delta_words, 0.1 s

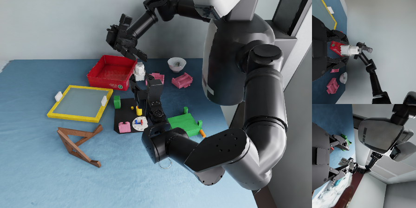R -69 448 766, 60 8 -80, -69 -45 -56, 61. L -69 473 681, -28 -12 95, 95 9 29, 46. Camera 724, 0 68 73, 100 0 0

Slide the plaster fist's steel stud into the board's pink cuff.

R left 5 down 16 near 3 tipnear 3 cw 4 tipright 8 open 1 L tipaway 0 close 46
